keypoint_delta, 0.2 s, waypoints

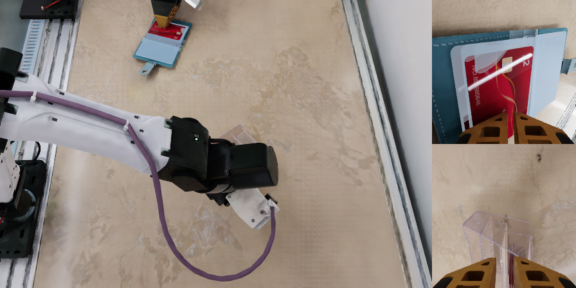R 57 667 262, 38 87 31, -68 49 -54, 11. L -130 727 704, -18 71 -68, -18 -70 -69, 0. Camera 753, 1 90 44, 100 -1 0

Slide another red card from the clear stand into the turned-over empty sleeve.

R496503502492505498497499503 L502503498498507507498506508
